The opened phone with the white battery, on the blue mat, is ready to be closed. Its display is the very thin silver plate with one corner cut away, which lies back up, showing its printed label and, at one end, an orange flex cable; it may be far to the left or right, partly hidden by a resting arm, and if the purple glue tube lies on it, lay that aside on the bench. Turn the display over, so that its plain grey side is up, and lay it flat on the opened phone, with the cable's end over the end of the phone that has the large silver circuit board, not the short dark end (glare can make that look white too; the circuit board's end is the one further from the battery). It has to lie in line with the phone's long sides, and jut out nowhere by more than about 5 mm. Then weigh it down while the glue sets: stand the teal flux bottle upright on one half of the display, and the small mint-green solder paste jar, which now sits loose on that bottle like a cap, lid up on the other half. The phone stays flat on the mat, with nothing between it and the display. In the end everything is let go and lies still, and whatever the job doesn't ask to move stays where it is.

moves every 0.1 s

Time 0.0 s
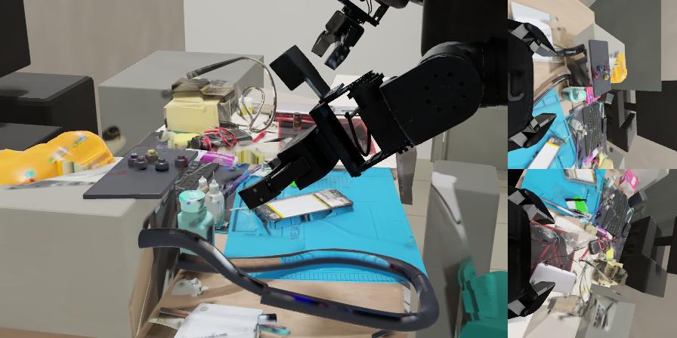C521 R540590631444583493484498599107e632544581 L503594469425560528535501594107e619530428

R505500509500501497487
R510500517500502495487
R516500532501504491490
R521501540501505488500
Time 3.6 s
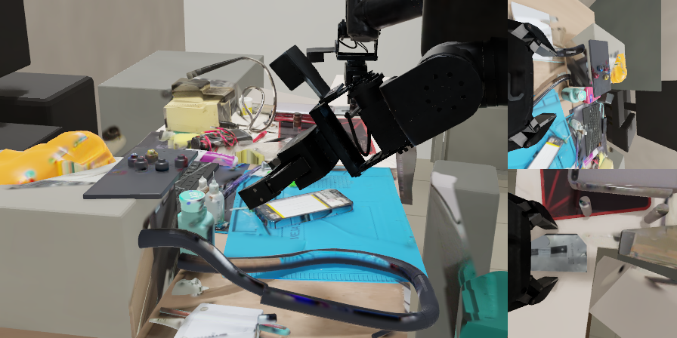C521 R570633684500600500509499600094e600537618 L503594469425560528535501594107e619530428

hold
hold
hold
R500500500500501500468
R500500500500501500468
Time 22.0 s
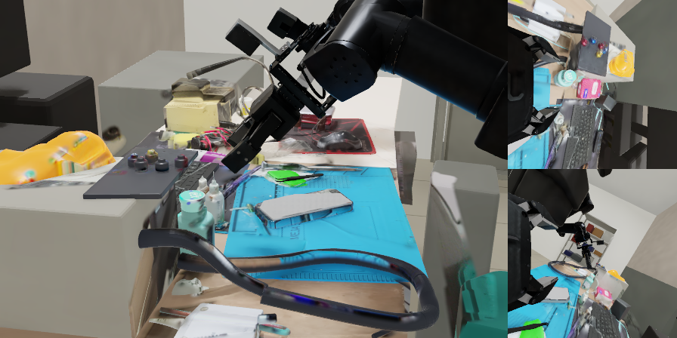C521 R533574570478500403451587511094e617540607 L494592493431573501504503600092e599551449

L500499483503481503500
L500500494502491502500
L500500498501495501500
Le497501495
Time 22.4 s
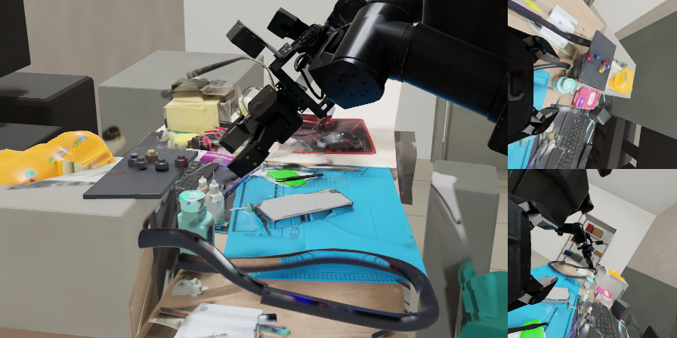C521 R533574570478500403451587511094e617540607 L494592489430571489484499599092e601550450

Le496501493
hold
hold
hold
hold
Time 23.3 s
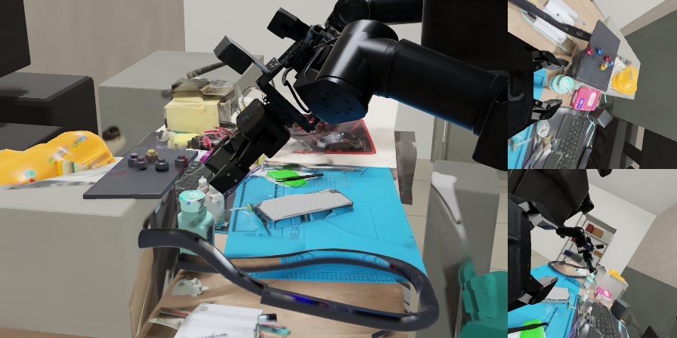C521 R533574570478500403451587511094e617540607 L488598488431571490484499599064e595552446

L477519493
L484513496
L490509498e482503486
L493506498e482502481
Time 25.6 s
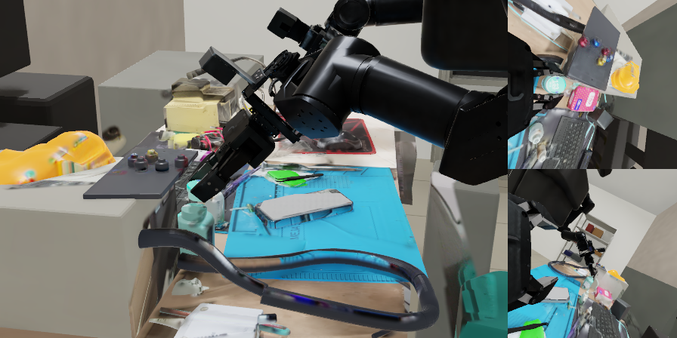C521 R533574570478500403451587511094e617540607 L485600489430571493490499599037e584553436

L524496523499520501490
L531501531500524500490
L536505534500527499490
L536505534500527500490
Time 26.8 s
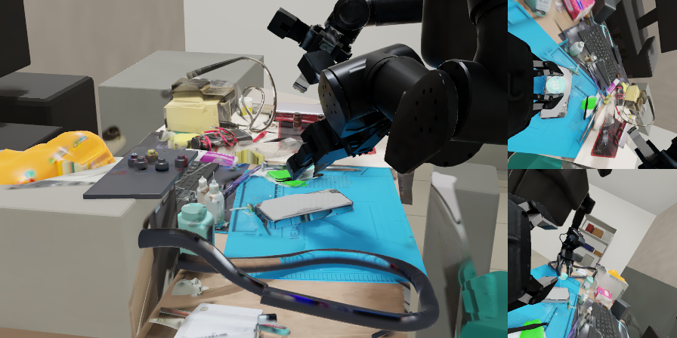C521 R533574570478500403451587511094e617540607 L527609528465571561586499551037e564548417

L528513527500525501490
L523514522500522501490
L516519516500514500490e490505511
L510523512500507500490
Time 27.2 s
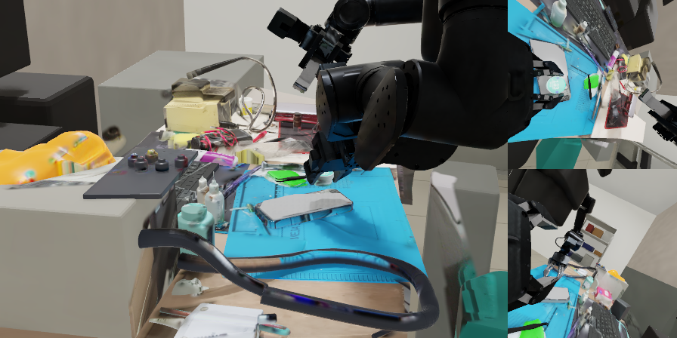C521 R533574570478500403451587511094e617540607 L536616536481571568596500527037e557549421

L507522506
L504517502
L501511501
L501507501
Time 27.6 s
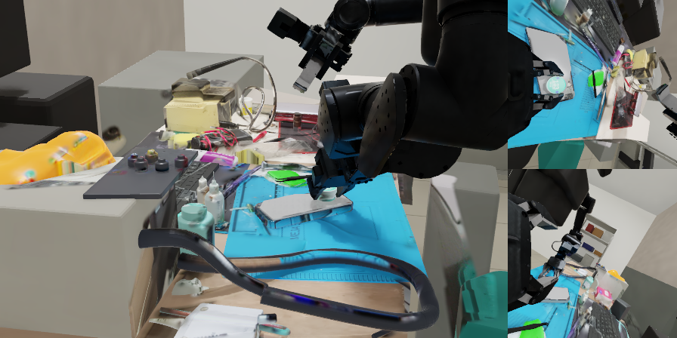C521 R533574570478500403451587511094e617540607 L537622537482571568597500526037e557550423

L500503502
hold
hold
hold
hold
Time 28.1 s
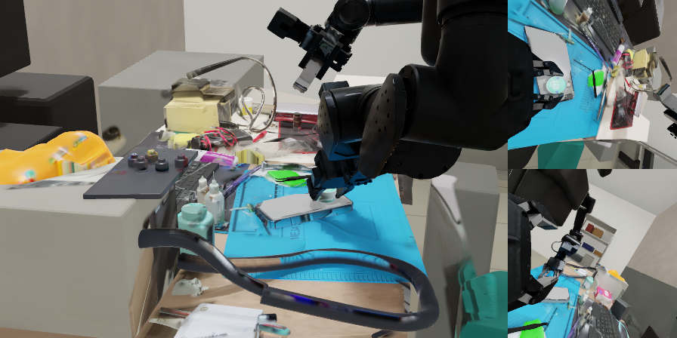C521 R533574570478500403451587511094e617540607 L537623537482571568597500526037e557551423

L501500500500500500540
L501500500500500500540
L500500500500500500538
L500500500500500500519
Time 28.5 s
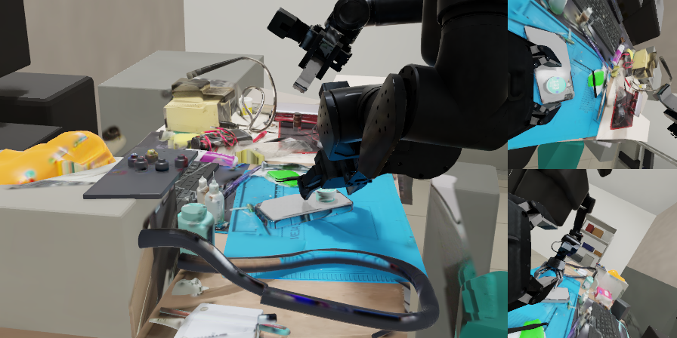C521 R533574570478500403451587511094e617540607 L537623537482571568597500526076e558551423

L500500500500500500508
hold
hold
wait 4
L501491497
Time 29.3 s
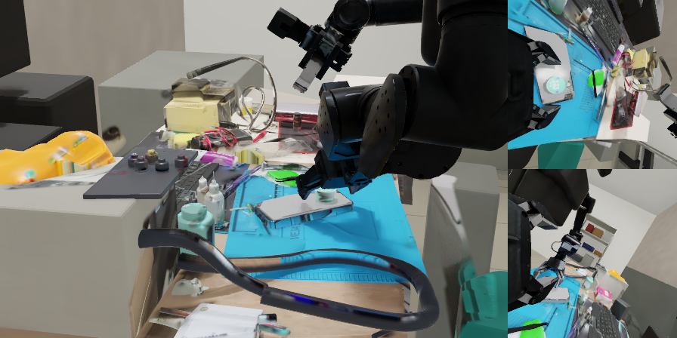C521 R533574570478500403451587511094e617540607 L537623537482571568597500526083e558551423

L502482495
L497472488500497500500
L493468483501494501500
L483476477501483501500
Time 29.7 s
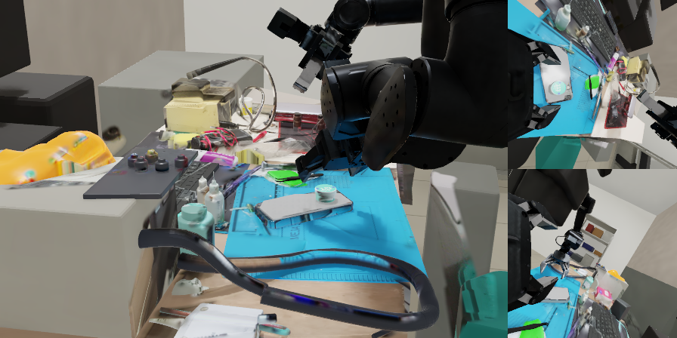C521 R533574570478500403451587511094e617540607 L535612532476570567594500533083e560548417

L477486472500473500500
L475493469500469500500
L473494469501469500500
L472496467501468500500
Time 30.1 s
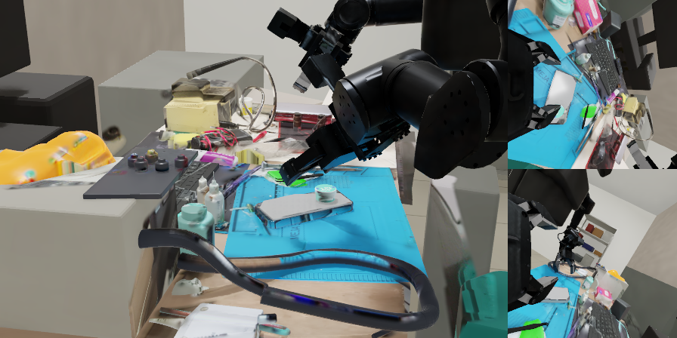C521 R533574570478500403451587511094e617540607 L523608520449569551571501570083e573546415

L471495467501468501500e542500511
L472496467501468500500e541501518
L472496466501467500500
L471496466501468500500
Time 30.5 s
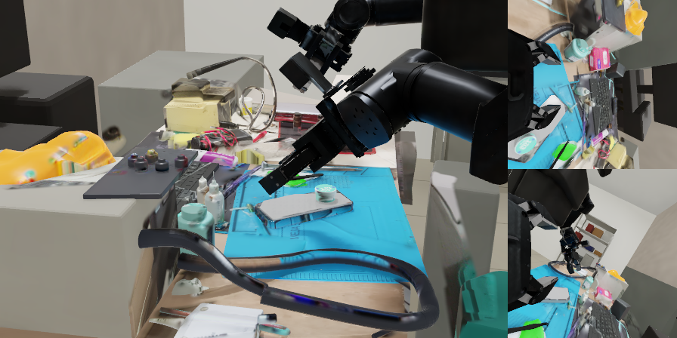C521 R533574570478500403451587511094e617540607 L510605506430568523532501595083e588547422

L472496468501469500500
L474496470501471500500
L477497474501474500500
L480497478500479501500
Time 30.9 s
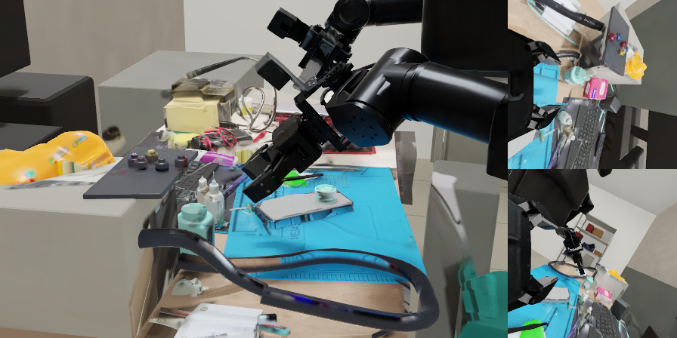C521 R533574570478500403451587511094e617540607 L500604495426567495494500600083e594550433

L483497482500482501500
L486497486500487501500e487506504
L489498490501490500500e482506495
L493498496500496501500
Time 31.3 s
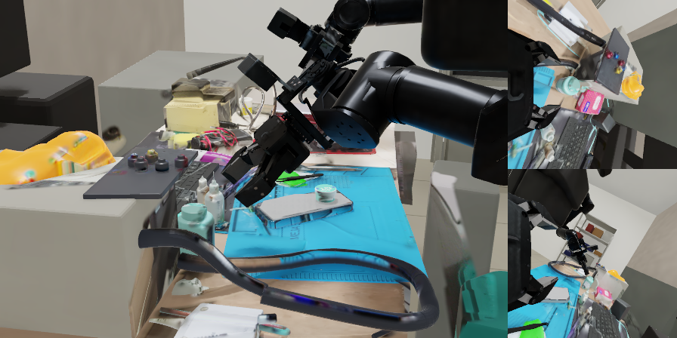C521 R533574570478500403451587511094e617540607 L496603490428567482476500597083e591552436

L497499500
hold
hold
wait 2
L494506499
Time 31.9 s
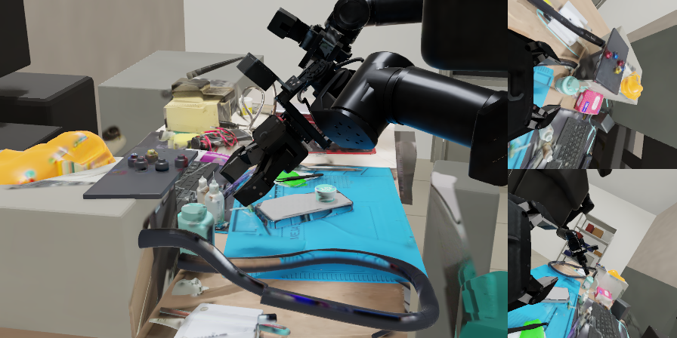C521 R533574570478500403451587511094e617540607 L495603490428567482476500597083e590552436

L489513498
L481521496
L476526495e473507498
L475525494e470506496
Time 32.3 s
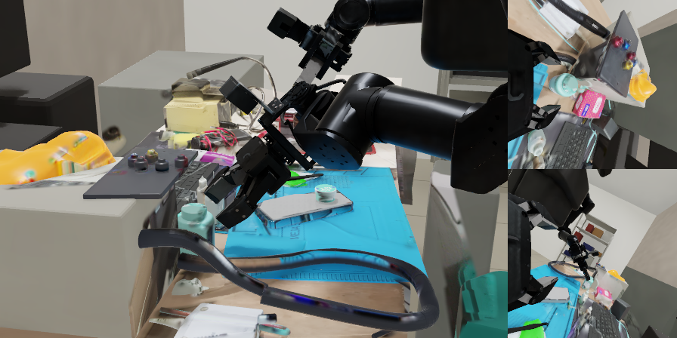C521 R533574570478500403451587511094e617540607 L489611489428567483475499597083e585554437

L476521494
L482515497
L487511497
L491507498e486501495
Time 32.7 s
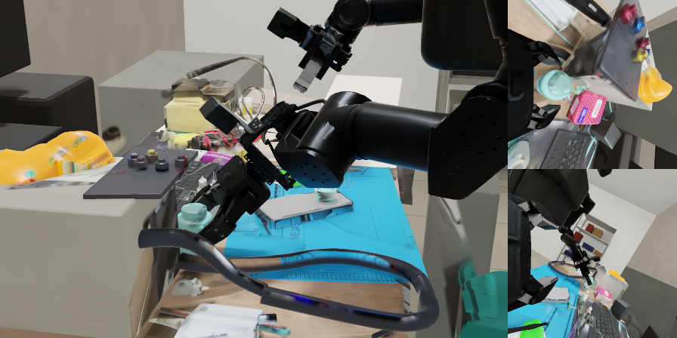C521 R533574570478500403451587511094e617540607 L482618487428567482476500597083e577555437

L494505499e486500493
L496501499
L499500501
hold
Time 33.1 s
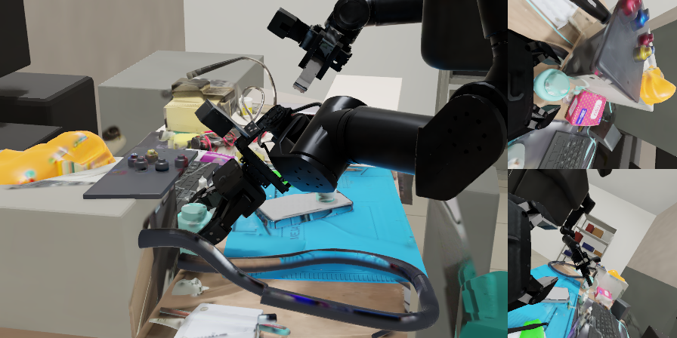C521 R533574570478500403451587511094e617540607 L480619487428567482476500597083e574555436

hold
L501501500500500499462
L501501500500500499462
L500500500500500500472
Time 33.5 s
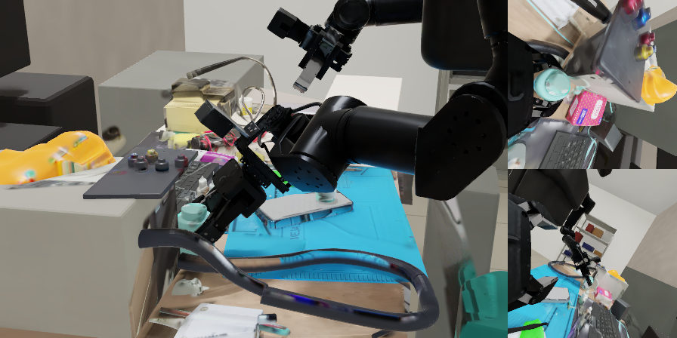C521 R533574570478500403451587511094e617540607 L480619487428567482476500597058e574555436

L500499500500500500488
L500499500500500500488
L500500500500500500488
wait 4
L501492501
L503485503
L507473507
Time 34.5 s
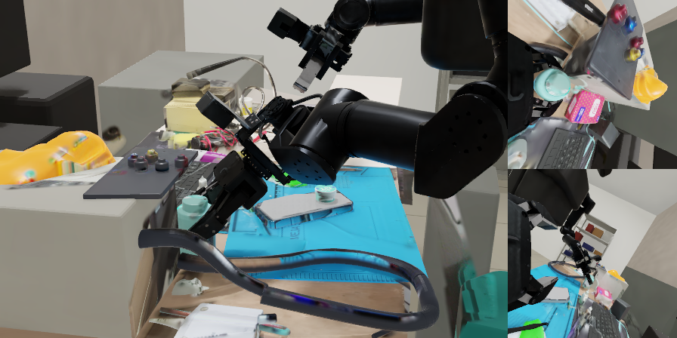C521 R533574570478500403451587511094e617540607 L481615487428567482476500597058e575555434

L511466511
L517471521501510500490
L521480528501520500490
L526490531500526500490
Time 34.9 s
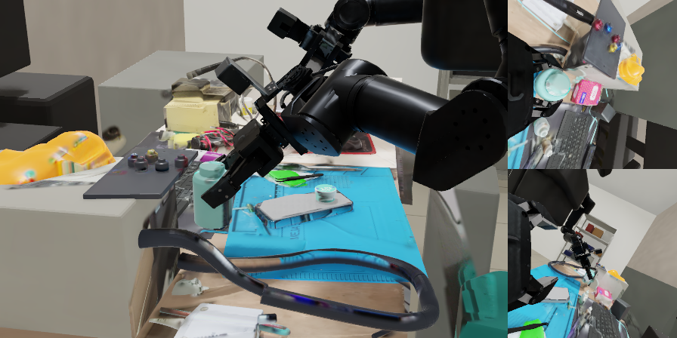C521 R533574570478500403451587511094e617540607 L488605496426567496494500600058e575553429

L528494534500528500490
L529497535500528500490
L527496536500528501490
L527497537500528501490
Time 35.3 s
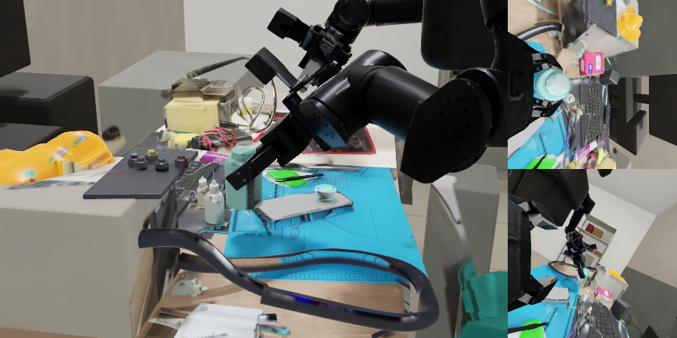C521 R533574570478500403451587511094e617540607 L500604511431567526534499594058e570550421

L527497537500528501490
L527496536500528501490
L527496536500528501490
L522499531500525501490
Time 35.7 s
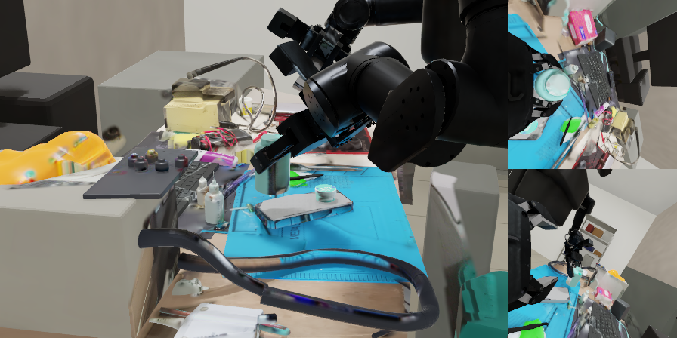C521 R533574570478500403451587511094e617540607 L512603525446567551568499573058e561549418

L518503526500523501490
L511515517500514501490
L506525511499506500490
L505525505
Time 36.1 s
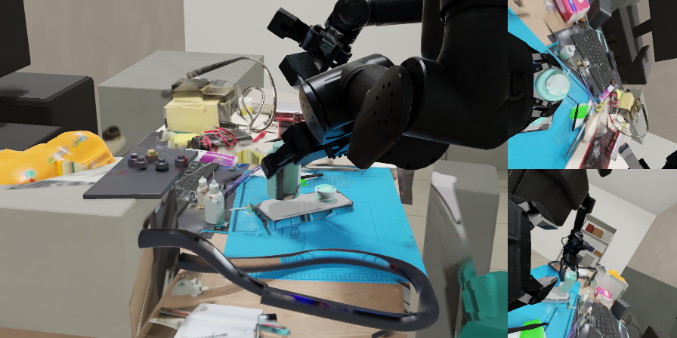C521 R533574570478500403451587511094e617540607 L517610532456567559580500560058e557549420

L502518503e508504506
L500512501e508503504
L501508501
L500504500
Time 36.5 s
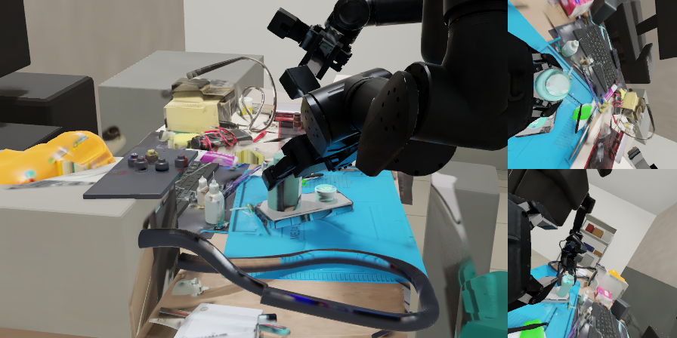C521 R533574570478500403451587511094e617540607 L517615532456568559580500560058e558550422

hold
hold
hold
L500499501501500500530
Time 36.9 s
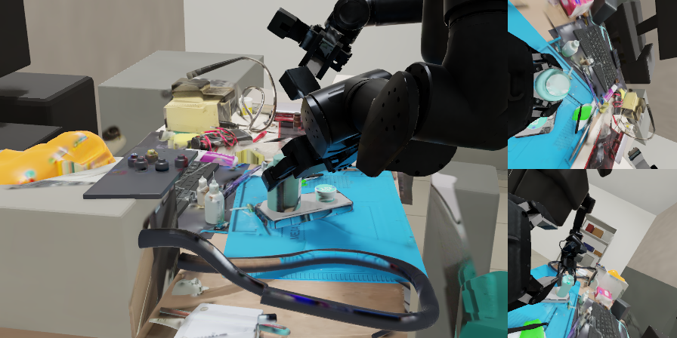C521 R533574570478500403451587511094e617540607 L517615532456567559580500560061e558550422

L500500501501500500530
L500501500500500500523
L500501499500500500506
hold
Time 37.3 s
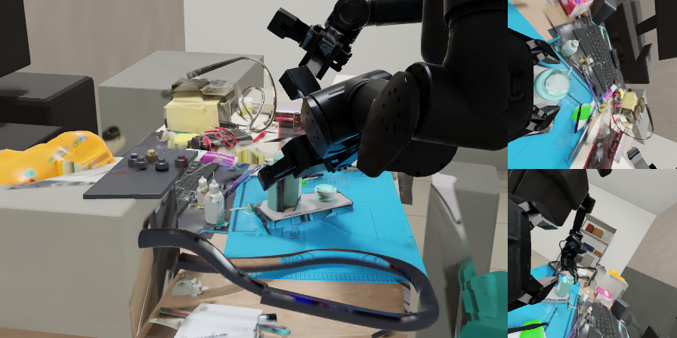C521 R533574570478500403451587511094e617540607 L517615532456567560580499560086e558550422

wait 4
L505493494
L510486488
L515475481
L518467477
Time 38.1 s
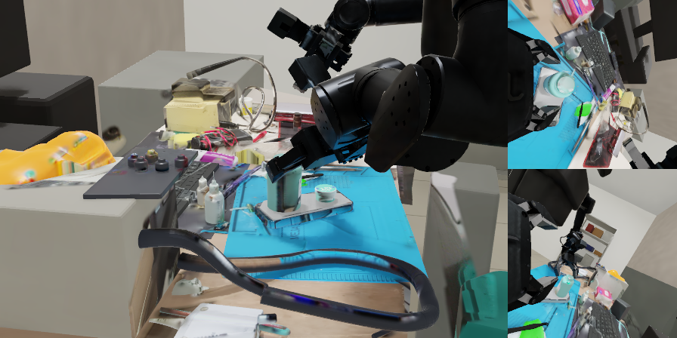C521 R533574570478500403451587511094e617540607 L520609528456567560580499560086e560547416

L516465480
L514467483
L510474488
L507481492e507493491
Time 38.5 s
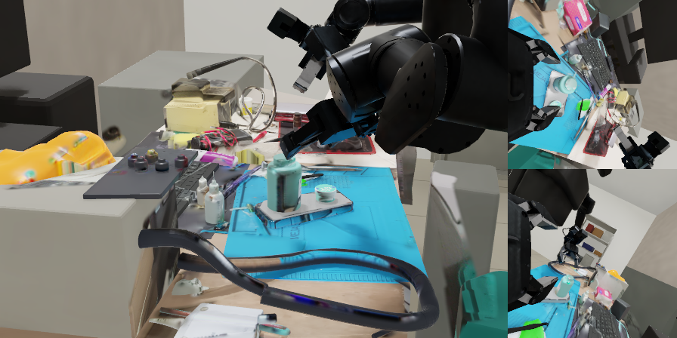C521 R533574570478500403451587511094e617540607 L526596520456567560580499560086e561541407

L503491496e506498497
L501497499
hold
hold
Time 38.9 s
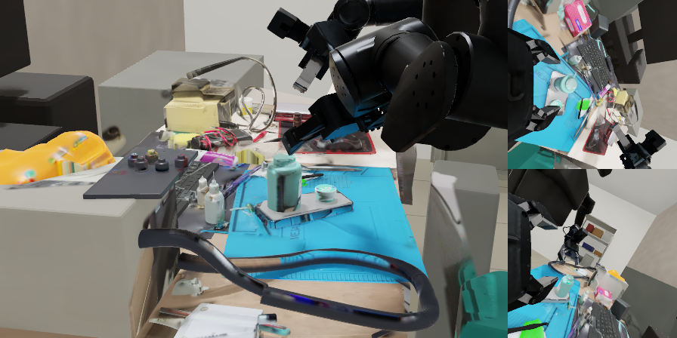C521 R533574570478500403451587511094e617540607 L526594520456567560580499560086e563540406

hold
hold
hold
hold
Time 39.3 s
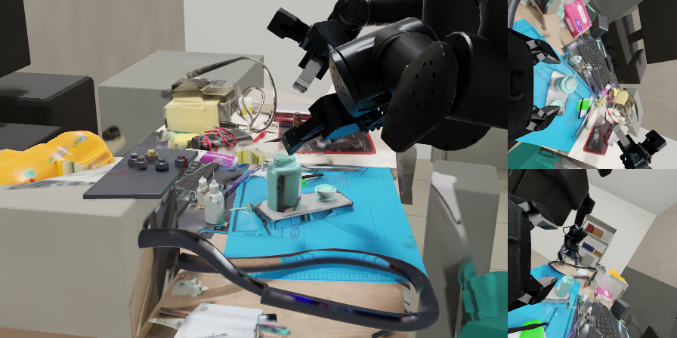C521 R533574570478500403451587511094e617540607 L526594520456567560580499560086e563540406

hold
hold
hold
hold
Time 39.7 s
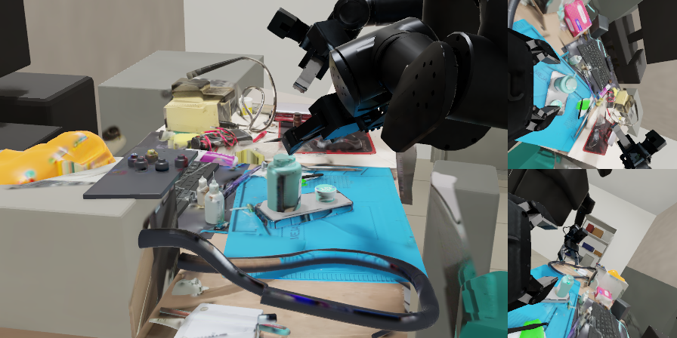C521 R533574570478500403451587511094e617540607 L526594520456567560580499560086e563540406

hold
hold
hold
hold
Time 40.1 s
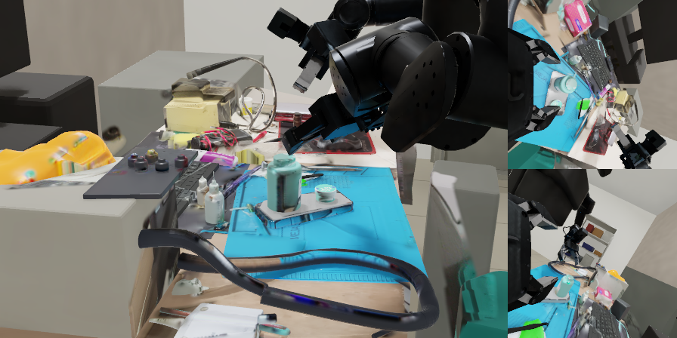C521 R533574570478500403451587511094e617540607 L526594520456567560580499560086e563540406

done
